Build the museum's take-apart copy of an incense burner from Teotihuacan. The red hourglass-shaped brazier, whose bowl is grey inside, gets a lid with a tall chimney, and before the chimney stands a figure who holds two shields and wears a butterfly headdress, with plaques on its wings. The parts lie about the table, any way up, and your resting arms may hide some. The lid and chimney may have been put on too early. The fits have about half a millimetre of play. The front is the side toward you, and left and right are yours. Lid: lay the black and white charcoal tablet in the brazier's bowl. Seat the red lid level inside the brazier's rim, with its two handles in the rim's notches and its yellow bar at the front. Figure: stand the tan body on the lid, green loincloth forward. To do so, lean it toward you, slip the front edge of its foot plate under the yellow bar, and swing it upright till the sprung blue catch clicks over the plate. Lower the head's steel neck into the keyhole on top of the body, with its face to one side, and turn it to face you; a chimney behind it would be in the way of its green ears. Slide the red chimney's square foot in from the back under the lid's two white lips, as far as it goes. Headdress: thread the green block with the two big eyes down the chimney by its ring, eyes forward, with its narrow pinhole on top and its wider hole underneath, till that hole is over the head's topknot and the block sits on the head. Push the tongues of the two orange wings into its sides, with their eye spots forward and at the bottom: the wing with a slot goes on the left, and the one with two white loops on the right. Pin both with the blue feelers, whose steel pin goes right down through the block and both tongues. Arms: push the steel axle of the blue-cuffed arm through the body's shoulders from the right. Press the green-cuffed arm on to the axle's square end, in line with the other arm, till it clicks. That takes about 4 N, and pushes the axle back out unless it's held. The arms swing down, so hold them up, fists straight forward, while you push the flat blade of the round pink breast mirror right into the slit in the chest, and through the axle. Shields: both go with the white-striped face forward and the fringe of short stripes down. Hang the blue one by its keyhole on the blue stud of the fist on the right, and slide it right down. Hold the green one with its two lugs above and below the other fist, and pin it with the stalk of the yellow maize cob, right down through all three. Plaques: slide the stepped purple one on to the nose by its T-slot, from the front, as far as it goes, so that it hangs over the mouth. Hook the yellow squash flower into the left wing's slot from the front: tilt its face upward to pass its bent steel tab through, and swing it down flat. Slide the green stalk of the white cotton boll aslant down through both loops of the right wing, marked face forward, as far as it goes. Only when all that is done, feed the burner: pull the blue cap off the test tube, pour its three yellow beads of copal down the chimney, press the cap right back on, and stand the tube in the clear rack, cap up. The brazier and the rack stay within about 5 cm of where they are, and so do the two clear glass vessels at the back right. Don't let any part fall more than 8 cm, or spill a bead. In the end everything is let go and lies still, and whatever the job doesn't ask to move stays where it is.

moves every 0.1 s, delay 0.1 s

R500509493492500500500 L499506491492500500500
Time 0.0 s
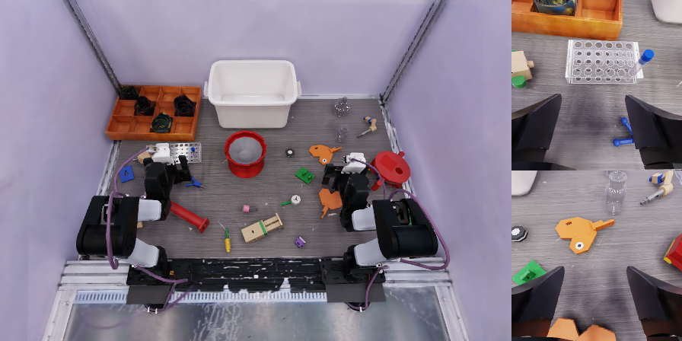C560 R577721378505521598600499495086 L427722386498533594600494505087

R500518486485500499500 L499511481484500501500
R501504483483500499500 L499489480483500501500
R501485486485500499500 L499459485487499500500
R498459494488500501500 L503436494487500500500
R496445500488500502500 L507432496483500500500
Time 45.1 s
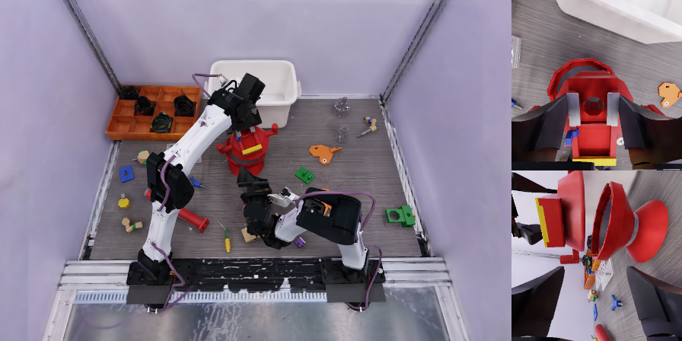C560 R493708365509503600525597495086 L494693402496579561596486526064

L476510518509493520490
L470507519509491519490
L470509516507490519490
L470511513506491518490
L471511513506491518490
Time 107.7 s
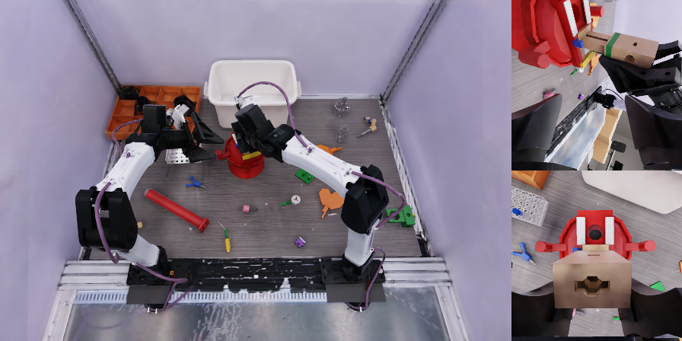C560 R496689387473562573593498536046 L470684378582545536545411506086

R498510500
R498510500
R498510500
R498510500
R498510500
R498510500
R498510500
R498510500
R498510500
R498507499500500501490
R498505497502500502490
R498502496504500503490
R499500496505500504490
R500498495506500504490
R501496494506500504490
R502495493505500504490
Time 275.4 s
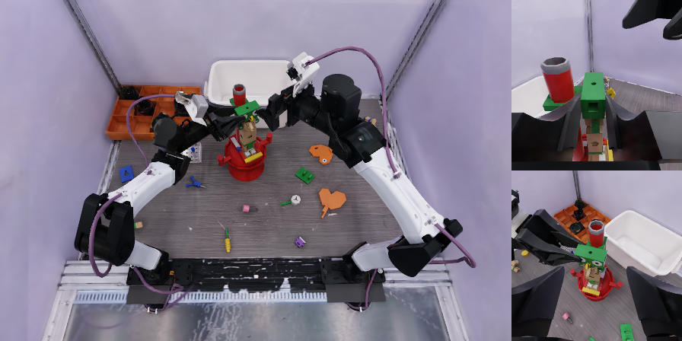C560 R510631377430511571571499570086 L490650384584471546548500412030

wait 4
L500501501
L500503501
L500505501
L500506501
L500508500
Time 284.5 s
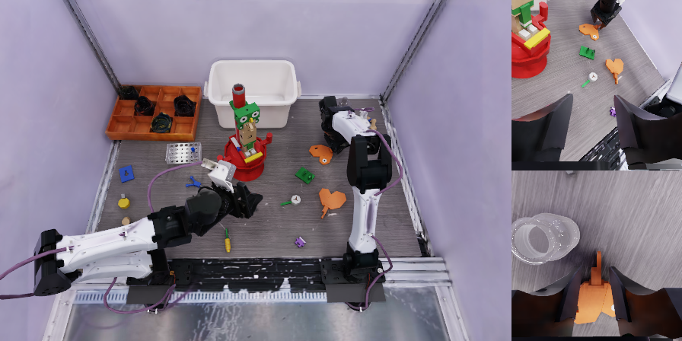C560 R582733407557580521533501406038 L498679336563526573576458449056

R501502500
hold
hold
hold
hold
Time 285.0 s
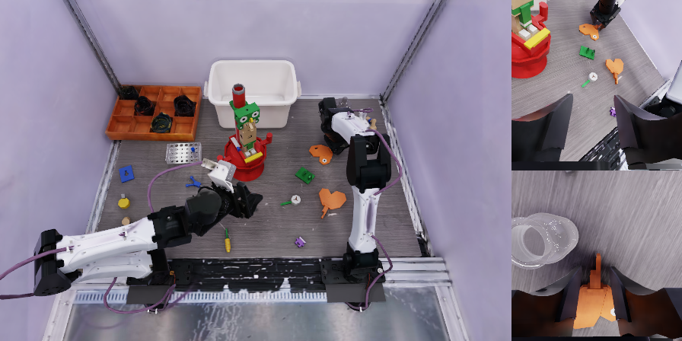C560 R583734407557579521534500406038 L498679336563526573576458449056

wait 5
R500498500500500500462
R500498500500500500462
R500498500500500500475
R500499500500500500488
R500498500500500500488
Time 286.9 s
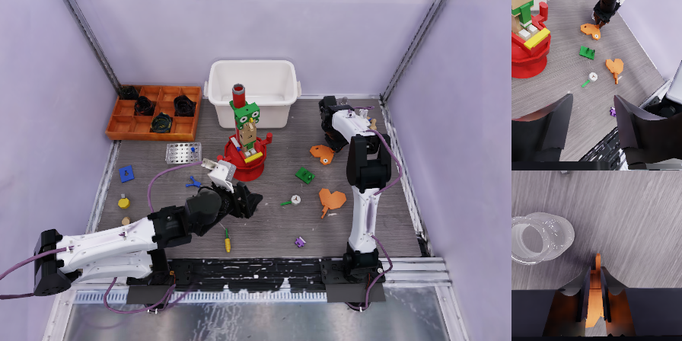C560 R583731406557580518534497406014 L498679336563526573576458449056

R499466503504500501490
R499473502504500500490
R499478504504500501490
R499480505504500501490
R499480506505500501490
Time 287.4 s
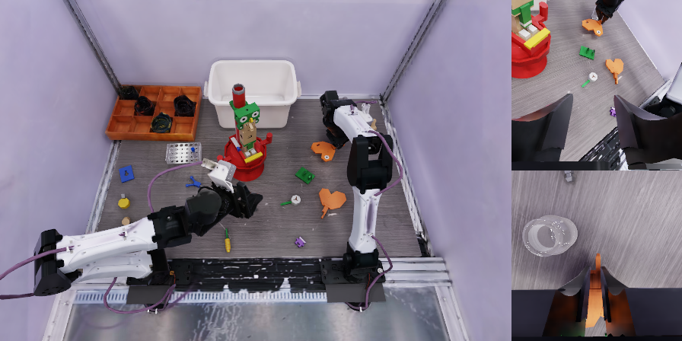C560 R583726405557580518534496406014 L498679336563526573576458449056

R499481507506500501490
R499483507505500501490
R499487506504500500490
R499493504
hold
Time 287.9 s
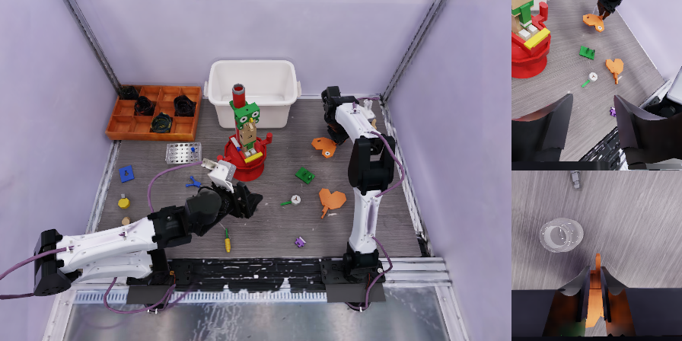C560 R583721407557579521534501406014 L498679336563526573576458449056

R500504498
R500504498
R500503498
R499503499
R500503499
R500503499
R500503499
R500503499
R499503499
R484498515510499508490 L503498502492497493529
R469493531521498516490 L506494503484493486529
R449478540532495526490 L512484509475488476521
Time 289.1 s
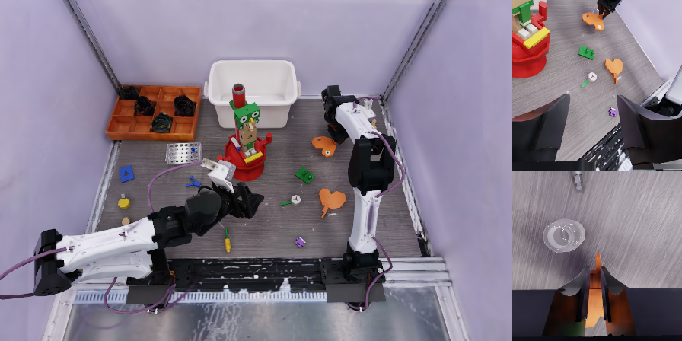C560 R582721408556580524534504406014 L499679336563527573574453452083

R432461545541493534490 L516475514468485469500
R418440540546488538490 L517468522465482464500
R410427535548484540490 L517465525463481462500
R410421522546481540490 L515465527463480461500
R414419513544479539490 L514466529464480461500
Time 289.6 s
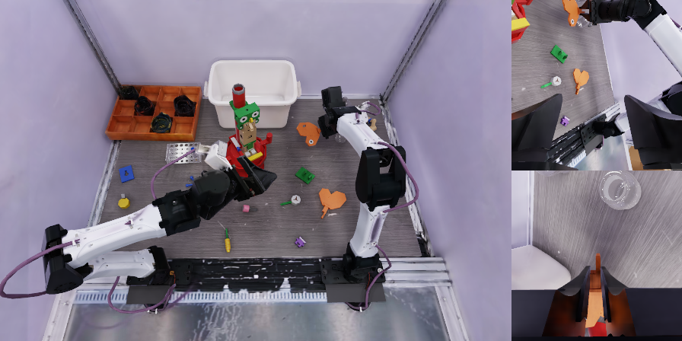C560 R561708415524575562532554422014 L507664344560529575552415491085

R419418500542476538490 L511468530468482465500
R422415490541474536490 L508471531472483469500
R427412478539472534490 L504478526480488478500
R430408468539470532490 L501485520487491485500
R436410456538469530490 L498495511492495492500
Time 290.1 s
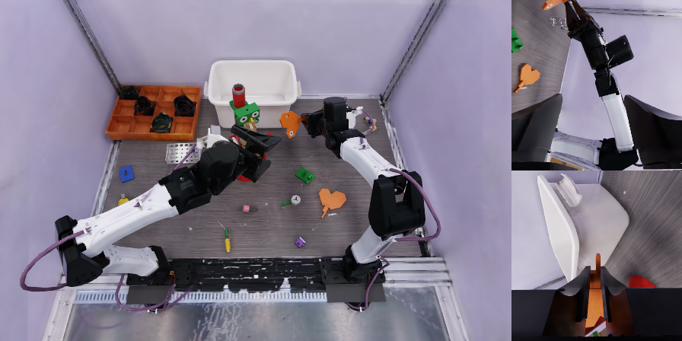C560 R542689410489550586521586453014 L511651355556530577519405523085

R441413446537468528490 L498501506495497497500
R451426440533469524490 L498504504497498499500
R458437438530471520490 L498504504
R468453448523476514490 L497503503
R475467458517481510490 L497503503
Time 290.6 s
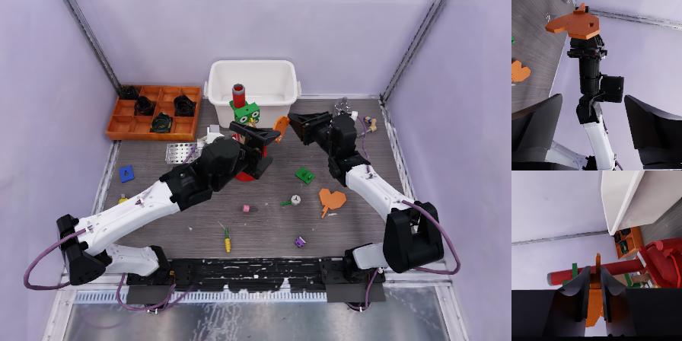C560 R526669391455512589504599489014 L511650356556531577513405528085

R481475473513486507490 L497503503
R485483482509489505490 L498503502
R487486488508491504490 L499502501
R488487489507491504490
R488488490507492504490
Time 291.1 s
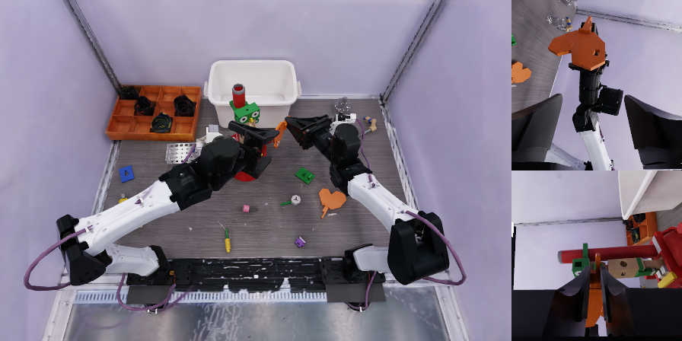C560 R525665387451505587501600495014 L510651357555531577513405529085

R488489490506492503490
R489491491506493503490
R492491494505494502490
R496494497504497501490
R499497500
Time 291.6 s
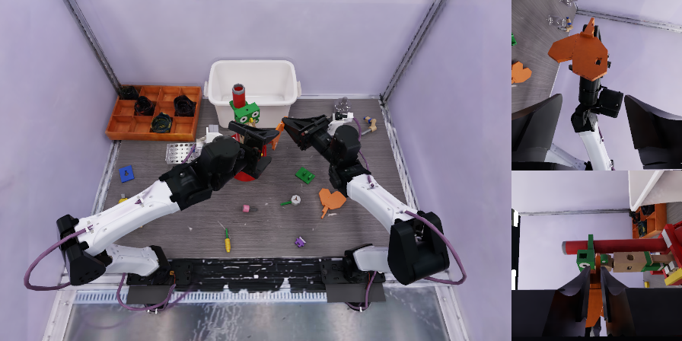C560 R522662384444499583498600500014 L510651357555531577513405529085

hold
R501503502
R501504502
R501504502
R501504502
R501504502
R501504502
R501503502
R501502501
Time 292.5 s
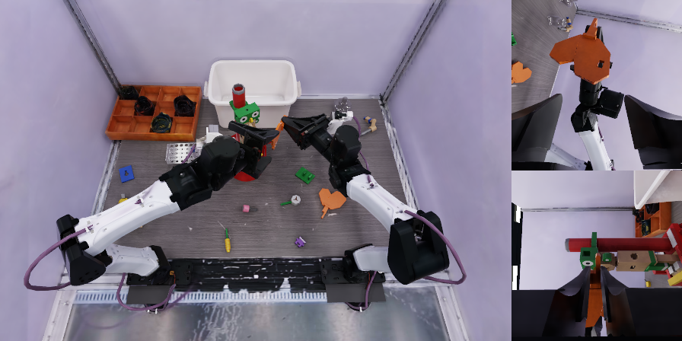C560 R521662384444498583498600501014 L510651357555531577513405529085

R501502501
hold
L504505508499501500491
L508508515499502501490
L508508515500502501493
L510502514
L511493510503503497500
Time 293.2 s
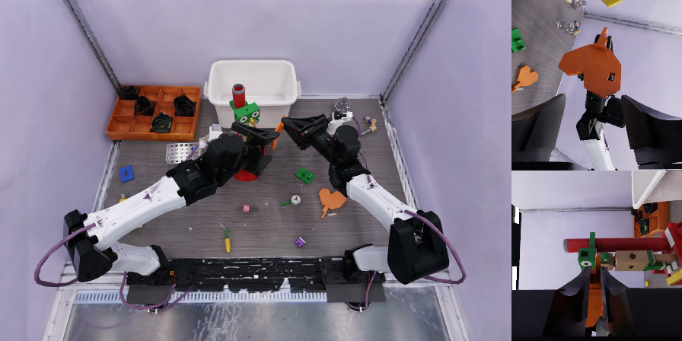C560 R521663384444499583499600500014 L512657361553537576517407533076

L511489511504503496500
L509489511504502497500
L508488510504502497500
R500498500 L508488508504501498500
R500497500 L508488508504501498500
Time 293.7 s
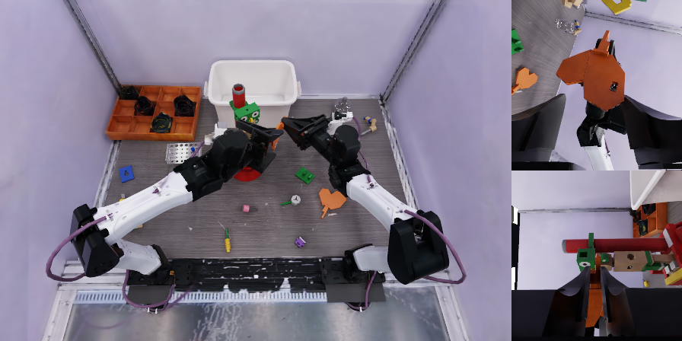C560 R521663385444500583499600500014 L515659365554536576517407533076

R500498500 L508488509504501498500
R500497500 L506488508504501497500
R500497499 L504487506504501497500
R499497499 L503486504504501497500
R499497499 L503486502504501497500
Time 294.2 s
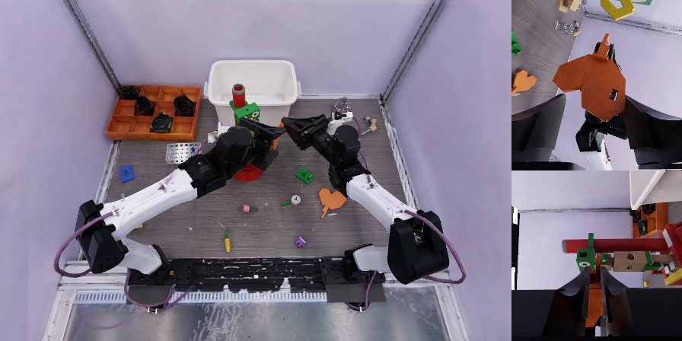C560 R521663385444500583499600500014 L516659367554536576516407533076

R500497500 L503486502504501498500
R500497500 L503486502504501498500
R500497500 L502487502503501498500
R500497500 L501490501502501498500
R500497500 L500495501
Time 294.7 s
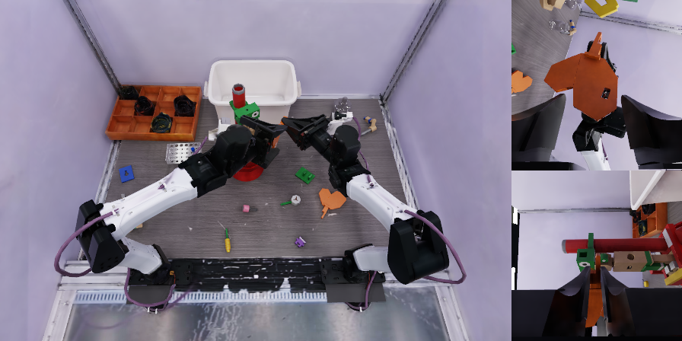C560 R521663385444500583499600500014 L517656367556533576515406530076

R500498500
hold
hold
hold
L500500500500500500460
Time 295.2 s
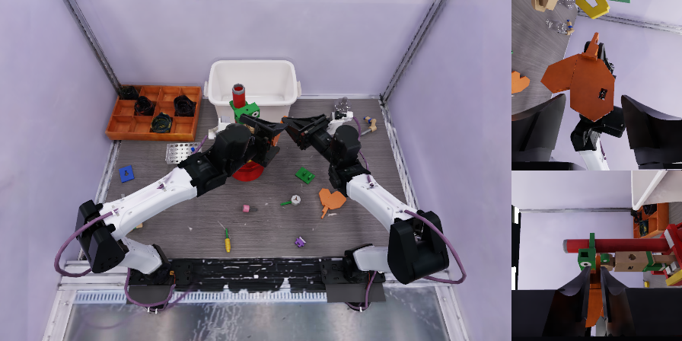C560 R521663385444499583499600501014 L517656367556533576515406530076

L500500500500500500460
L500500500500500500471
L500500500500500500486
L500500500500500500486
L500500500500500500486
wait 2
R500500500500500500514
R500500500500500500513
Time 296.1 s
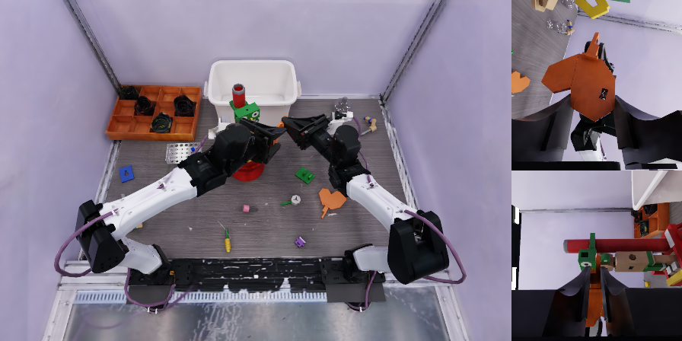C560 R521663385444499583499600500014 L517656367556533576515406530050

R500500500500500500513
hold
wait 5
R504501495
R509501489
R515502480
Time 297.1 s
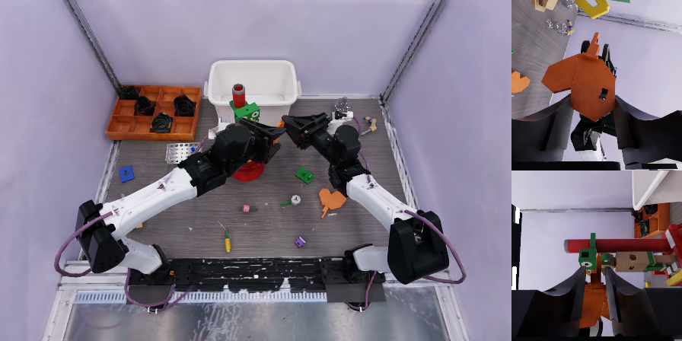C560 R522662385444498583498600501026 L517656367556533576515406530050

R520503470
R521505470
R516507474497499499500
R508512484496498499500
R503516491494498499500
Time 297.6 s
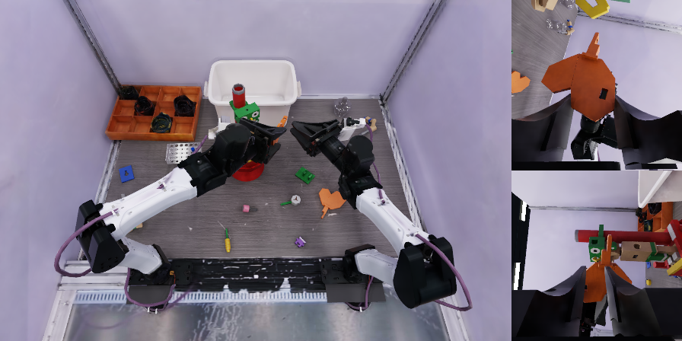C560 R528658376445494584497600506026 L517656367556533576515406530050

R501517496494498499500
R501516497494499499500
R501514498495499499500
R501514498495499499500
R501512498496499499500
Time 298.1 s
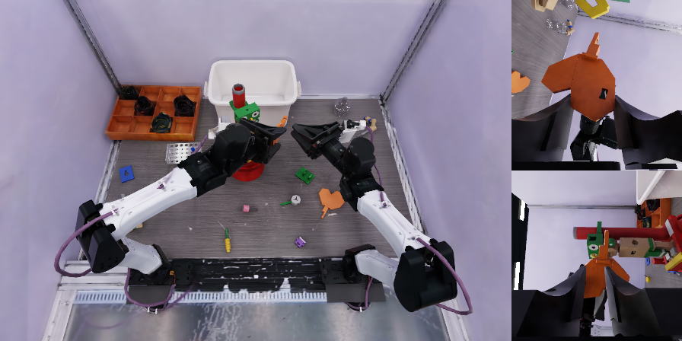C560 R528661375444497583498600503026 L517656367556533576515406530050

R501507498
R500502498
hold
R500497499
R500498500
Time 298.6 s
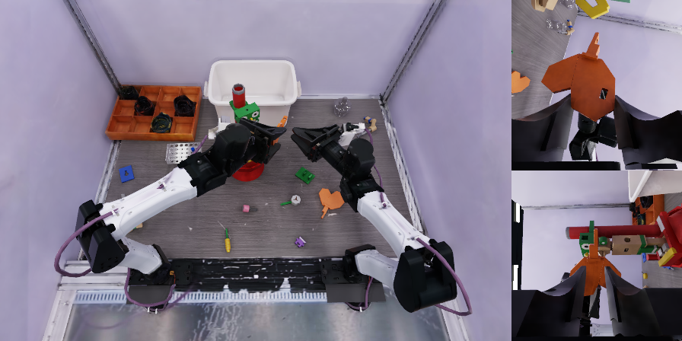C560 R528663374444499583498600500026 L517656367556533576515406530050

hold
hold
L497508493497507507490
L494516487495515513490
L486513487493518516490
L480508488493519516490
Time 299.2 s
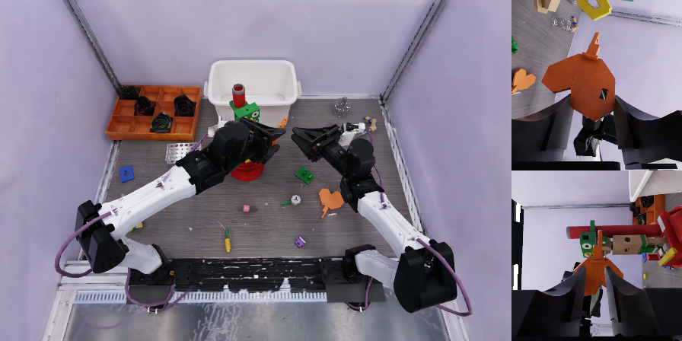C560 R528663374444499583498600500026 L516657367559537572521407530050

L477503485493520514490
L476502481493520513490
L476502477492521511490
L475499474492520510490
L475495473493519507490
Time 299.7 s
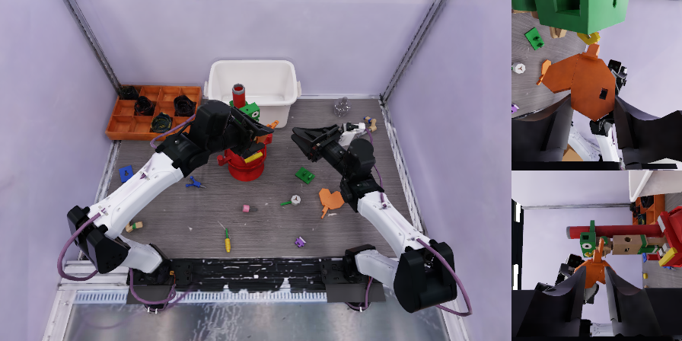C560 R528663374444499583498600500026 L505654366565550557540413530050

L476494472493518506490
L477494470493518504490
L478491468493517503490
L478490463493519501490
L479490458492520500490
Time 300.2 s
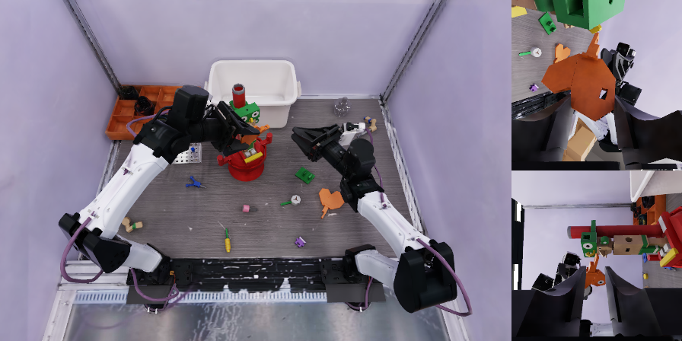C560 R528663374444498583498600501026 L496650361571555544548417527050

L475485452492524497490
L472479448493527495490
L466477461498525491490
L463480474501523488490
L462495492501518488490
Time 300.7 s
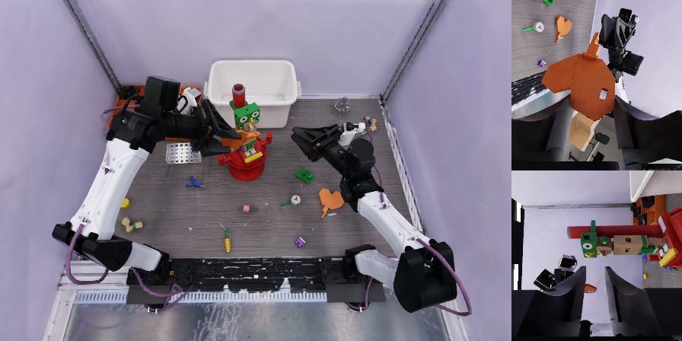C560 R528663374444499583498600500026 L483642353581551527548414518050

L465506504500514487490
R499511509501508487540 L468511509501513486490
R499521518502516474540 L470513509502512484490
R485521517505518458540 L466517517499505484490
R471513512509516448522 L463520526496499484490
